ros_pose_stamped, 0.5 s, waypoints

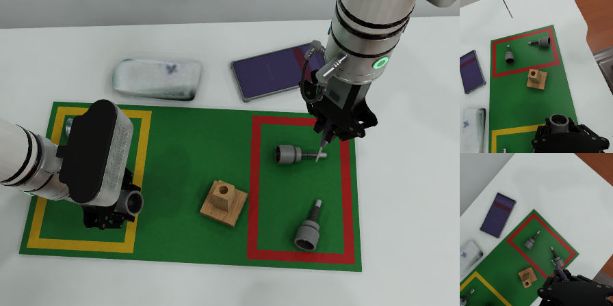R 366 -142 237, -1 0 -100, -78 -62 0, 10. L 341 111 117, 8 -35 -93, -96 24 -17, 32. Camera 100 -4 763, 42 -4 -91, -9 -100 0
right_pose: {position: {x: 0.3662, y: -0.1416, z: 0.2366}, orientation: {x: -0.901, y: 0.434, z: 0.003, w: 0.000}}
right_gripper: {position: 0.0104}
left_pose: {position: {x: 0.3405, y: 0.1113, z: 0.1166}, orientation: {x: 0.593, y: -0.784, z: 0.167, w: 0.078}}
left_gripper: {position: 0.0323}

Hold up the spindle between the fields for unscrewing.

right_pose: {position: {x: 0.3676, y: -0.1419, z: 0.2384}, orientation: {x: -0.674, y: 0.739, z: -0.001, w: 0.000}}
right_gripper: {position: 0.0000}
left_pose: {position: {x: 0.3465, y: 0.1475, z: 0.0984}, orientation: {x: 0.551, y: -0.832, z: 0.055, w: 0.011}}
left_gripper: {position: 0.0000}
